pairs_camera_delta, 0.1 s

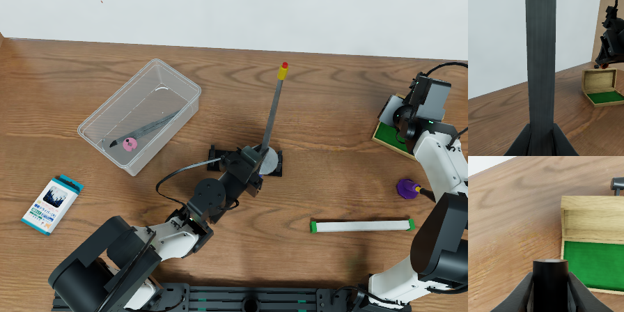R 412 -117 898, 18 -32 93, 90 42 -3, 22. L 63 -12 787, 65 -70 31, 76 59 -25, 14. Camera 933, 2 -41 -91

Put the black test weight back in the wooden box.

R: position x=+25 y=+2 z=+28 rotation rx=-5.7 ry=+2.5 rz=+2.2 grip=-13 | L: position x=+0 y=+0 z=+0 grip=-14
